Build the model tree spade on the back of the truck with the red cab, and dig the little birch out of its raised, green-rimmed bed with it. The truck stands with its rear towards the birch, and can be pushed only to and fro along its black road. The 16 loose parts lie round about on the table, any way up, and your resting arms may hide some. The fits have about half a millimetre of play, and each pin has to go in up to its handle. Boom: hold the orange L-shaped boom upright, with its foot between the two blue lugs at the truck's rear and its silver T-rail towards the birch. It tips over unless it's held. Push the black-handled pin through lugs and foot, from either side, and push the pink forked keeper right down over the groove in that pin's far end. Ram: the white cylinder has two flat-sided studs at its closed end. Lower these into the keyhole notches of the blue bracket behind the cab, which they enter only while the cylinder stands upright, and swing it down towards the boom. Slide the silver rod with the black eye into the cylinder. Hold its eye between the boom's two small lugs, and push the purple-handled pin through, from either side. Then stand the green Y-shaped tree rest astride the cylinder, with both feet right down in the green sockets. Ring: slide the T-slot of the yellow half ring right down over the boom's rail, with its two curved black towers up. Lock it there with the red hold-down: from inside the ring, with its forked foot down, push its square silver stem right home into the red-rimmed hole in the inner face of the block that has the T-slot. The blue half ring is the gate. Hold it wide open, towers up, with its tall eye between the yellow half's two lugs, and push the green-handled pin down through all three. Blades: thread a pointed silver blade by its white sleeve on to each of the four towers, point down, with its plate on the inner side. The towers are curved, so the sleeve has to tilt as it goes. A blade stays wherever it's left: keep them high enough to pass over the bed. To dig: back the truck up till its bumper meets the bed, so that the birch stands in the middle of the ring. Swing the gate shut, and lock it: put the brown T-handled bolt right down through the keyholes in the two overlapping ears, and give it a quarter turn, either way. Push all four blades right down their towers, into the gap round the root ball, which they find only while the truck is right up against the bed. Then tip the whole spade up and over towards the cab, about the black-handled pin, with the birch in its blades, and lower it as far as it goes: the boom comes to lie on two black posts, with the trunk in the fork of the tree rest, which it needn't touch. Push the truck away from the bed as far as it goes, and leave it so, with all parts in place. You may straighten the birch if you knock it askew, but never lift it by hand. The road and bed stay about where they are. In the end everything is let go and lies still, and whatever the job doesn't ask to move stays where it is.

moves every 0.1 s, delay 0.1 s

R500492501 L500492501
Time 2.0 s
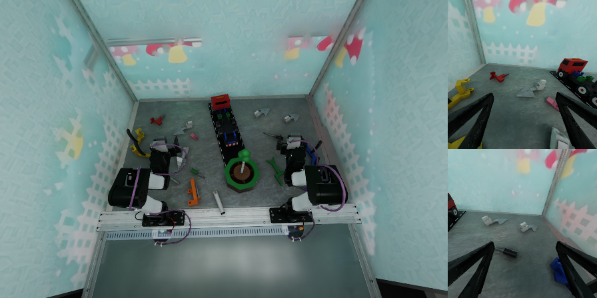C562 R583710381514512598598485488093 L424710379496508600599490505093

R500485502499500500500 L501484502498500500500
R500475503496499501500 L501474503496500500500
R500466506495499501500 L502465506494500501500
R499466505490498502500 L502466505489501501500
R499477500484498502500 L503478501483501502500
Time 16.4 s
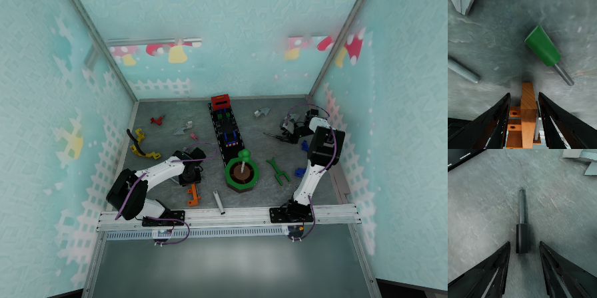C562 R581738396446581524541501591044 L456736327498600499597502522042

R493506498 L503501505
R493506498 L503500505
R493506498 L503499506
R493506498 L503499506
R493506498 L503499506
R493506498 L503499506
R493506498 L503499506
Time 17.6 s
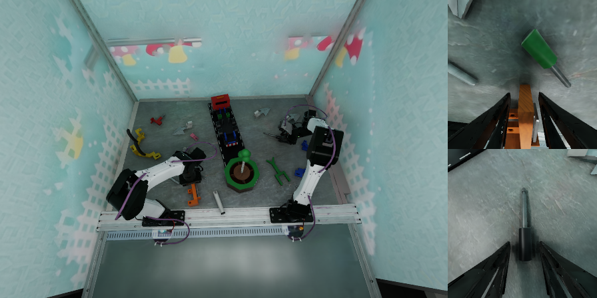C562 R579739396445581523541502591044 L457736327499600500597501522042

hold
hold
R501501499499500500460 L500499501500500500460
R501500499499500500460 L500499501500500500460
R501500499499500500473 L500499501500500500474
R501500499499500500484 L500499501500500500485
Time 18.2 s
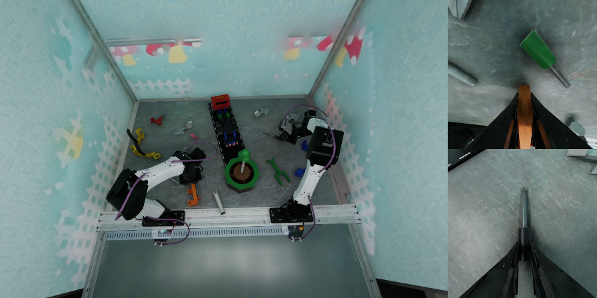C562 R579739396445581523541502591017 L457736328500600501597500522016

R501500500500500500484 L500499501500500500485
R501500499499500500484 L500499501500500500485
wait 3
L501499502
L501499502
L501499502
L501499502
L501499501
L502499501
L502499501
L502499501
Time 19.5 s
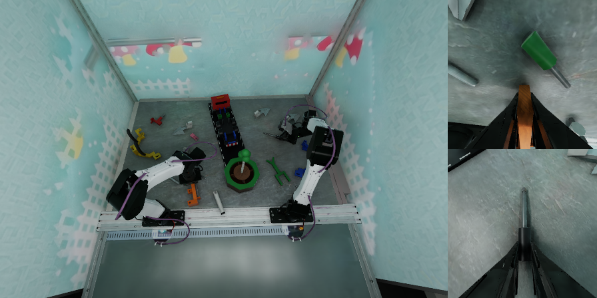C562 R579739396445581522541503591017 L457736328500600501597500522016

L502499501
L502499501
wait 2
R500487501 L502487502
R500475502501500499490 L504474503501501499490
R495464506507495499490 L516462513503504493490
R490455510513491499490 L525456519505508488490
R485457512518487499490 L529460522506510485490
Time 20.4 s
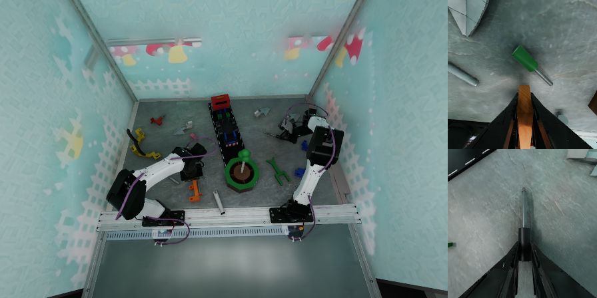C562 R579737395445581520540505591017 L461730332503600504598496521016

R480458513521485500490 L531466521506512483490
R480462513521485501490 L526476516505511485490
R480467514522485501490 L527479518506512485490
R481470516524485501490 L531479522508513484490
R483471516524486501490 L531480523508512485490
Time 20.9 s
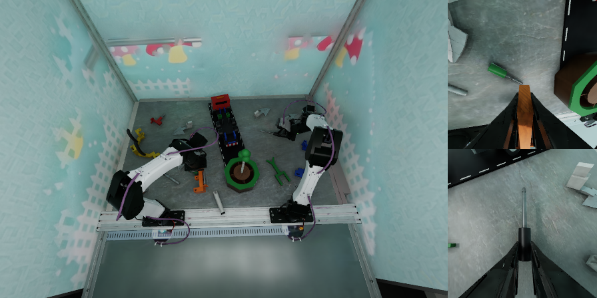C562 R574732397442578522527493596017 L470719340520597511597479508016

R480472515526485501490 L533478527510513483490
R478474513526484501490 L535476529512514482490
R480476511523486502490 L530478526511512484490
R477477511524485502490 L533474528513513483490
R476477511526485502490 L535471530515514482490
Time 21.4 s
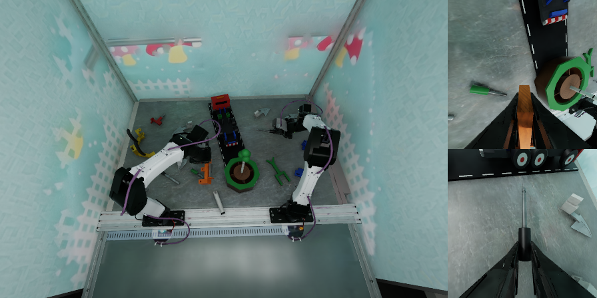C562 R568730401438574527512475596017 L479713349536592516593465493016

R479479508523487502490 L530474526513512484490
R475478508525486501490 L532471529515513483490
R473476510527484501490 L533469530517514482490
R477476508524487501490 L528472525515512484490
R473477507525486502490 L529468527518513483490
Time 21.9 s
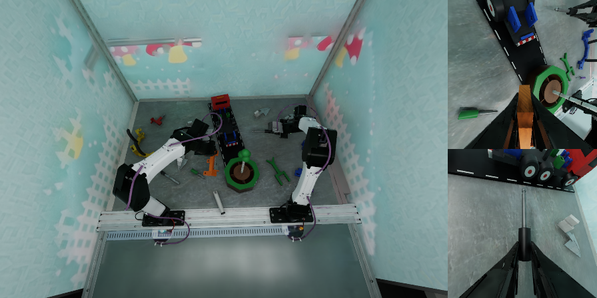C562 R562730402434569529500461592017 L486708356549585521587456478016

R471479505525486502490 L531465528520515483490
R465482503526486502490 L534460532523517481490
R460484502525486502490 L535457535525518480490
R463484502523489502490 L533455533527518480490
R468483503520492503490 L532454531528518481490
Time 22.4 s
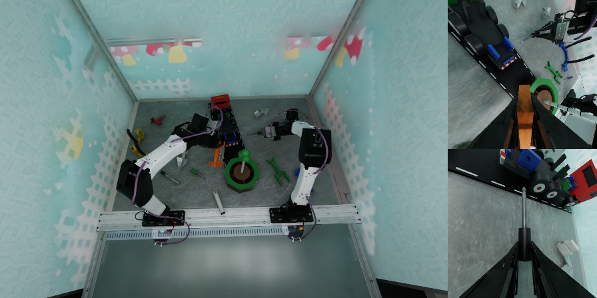C562 R552733402429564530486446583017 L494702365563573527576450458016

R477481504517496503490 L530453529530518481490
R484479505515498503490 L529452528531518481490
R489476506512499503490 L526453526532518482490
R493475507510499503490 L524452525532518482490
R495475506509500503490 L523453522533518483490
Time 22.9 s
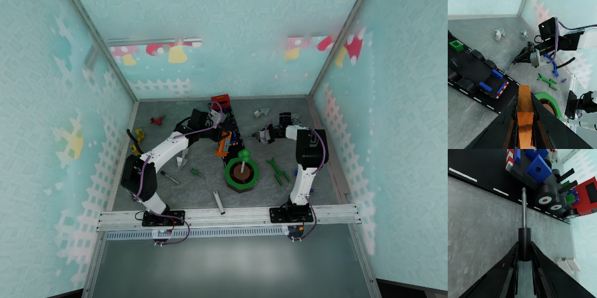C562 R543735400427560531481438576017 L502695375577556531560453435016

R496476505508500503490 L521453521534518483490
R496476505508500503490 L519457518535517484490
R496477504508499502490 L517459516536517484490
R496477503508499502490 L514463513536516485490
R496477503507499502490 L512468510535515486490
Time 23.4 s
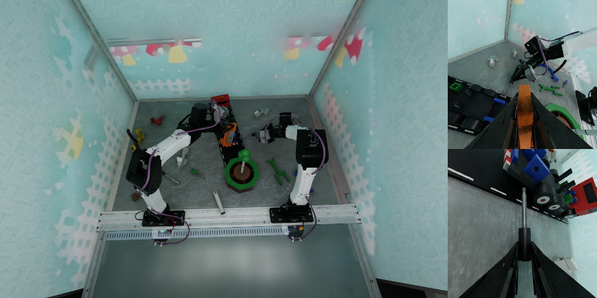C562 R543735401427560532482437575017 L508689383588537530542468415016

R496477503507499502490 L509478506533513488490
R496477503507499502490 L507487502530512489490
R496477503507499502490 L504491498522509491490
R496477503507499502490 L502495496517507493490
R496479503507499502490 L501494496514505494490
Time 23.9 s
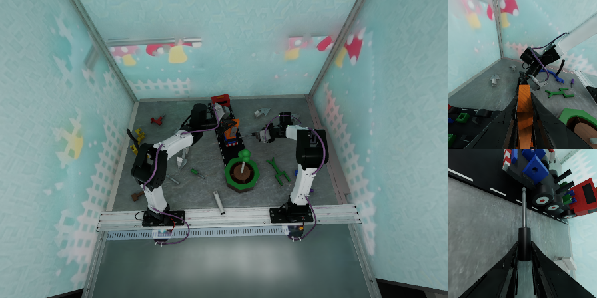C562 R543733401427559533482436575017 L512687387594520527529491405016

R496486502505499502490 L500494495513505495490
R497496500 L500498496511504495490
R499503498 L499500496509504496490
R499504498 L499501496508503496490
R499504498 L498500495507503496490
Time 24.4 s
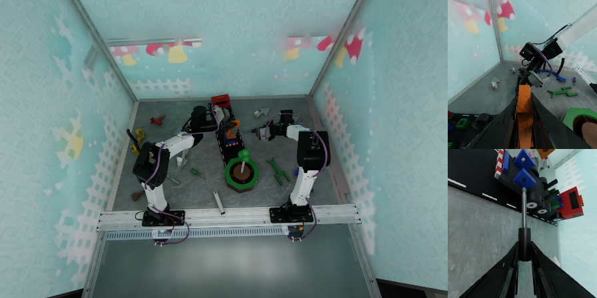C562 R542728402426557536482431570017 L512689387595516526527497404016

R499504498 L498497495507503496490
R499504498 L498495496507503497490
R499504498 L498493496506503497490
R499504499 L498493496506502497490
R499503500 L498493497506502497490
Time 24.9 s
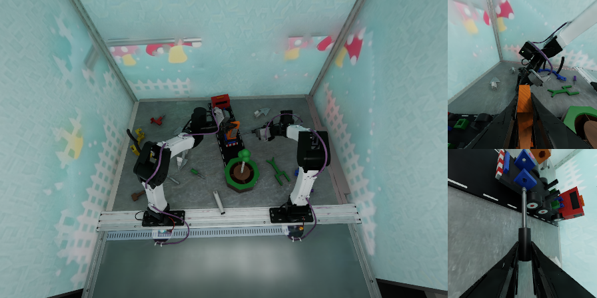C562 R542728402426556536482432571017 L512691387596515525526498403016

R500502500 L498493497506502497490
R500503500 L498493496506502497490
R500503500 L498493496505502497490
R500503500 L498493497505502497490
R500503500 L498493496505502497490
R500503499 L498493496505502497490
R500503500 L498493496505502497490
R500503500 L498493496505502497490
R500503500 L498493496505502497490
R500503500 L498493497505502497490
